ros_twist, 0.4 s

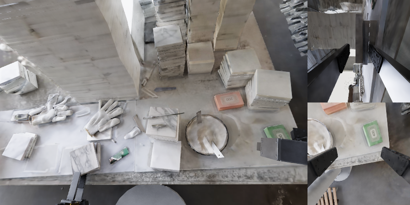R 392 -428 142, 26 1 -97, -2 -100 -1, 94. L 229 203 33, 100 8 -1, 0 0 -100, 39. Camera 248 -172 696, 41 20 -89, 16 -98 -15

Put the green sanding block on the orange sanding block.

right_twist: {linear: {x: 0.000, y: 0.000, z: 0.000}, angular: {x: 0.00, y: 0.00, z: 0.00}}
right_gripper: {position: 0.094}
left_twist: {linear: {x: -0.076, y: 0.010, z: 0.011}, angular: {x: -0.01, y: 0.01, z: -0.04}}
left_gripper: {position: 0.039}
